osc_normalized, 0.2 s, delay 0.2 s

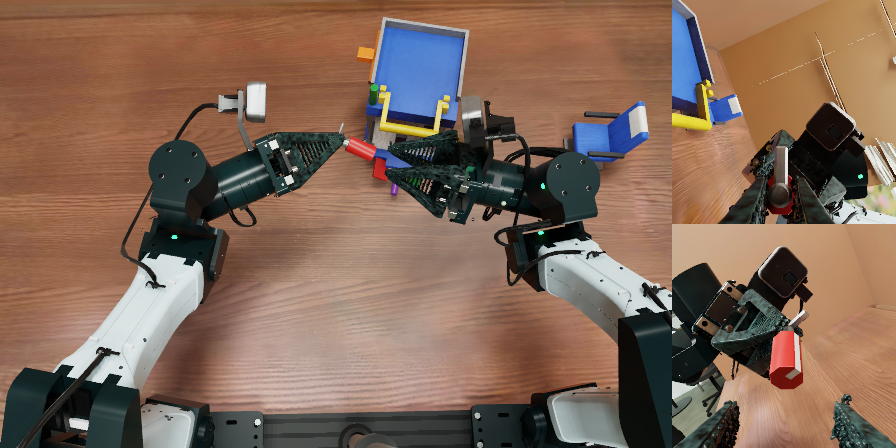R 308 -39 278, 22 97 9, 88 -16 -45, 41. L 330 39 295, 39 -92 3, -38 -13 92, 9. Camera 18 46 899, 33 -1 -95, -3 -100 0

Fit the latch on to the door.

[0.011, 0.047, 0.002, -0.005, 0.011, -0.001, 0.07, 0.000, 0.000, 0.000, 0.000, 0.000, 0.000, 1.00]
